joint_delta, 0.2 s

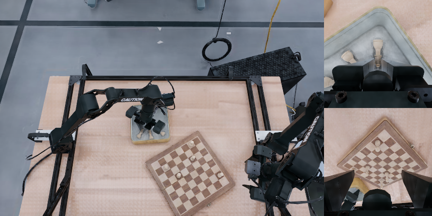R joints 54 70 66 -77 20 66, -138 -289 202, 9 37 -93, -98 22 0, 79. L joints 22 134 99 -75 16 -34, 84 110 21, -37 22 -90, 50 86 0, 13. Camera -246 17 1069, 39 0 -92, 0 -100 0

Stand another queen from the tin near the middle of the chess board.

R500500500500500500501 L499493503489500499493
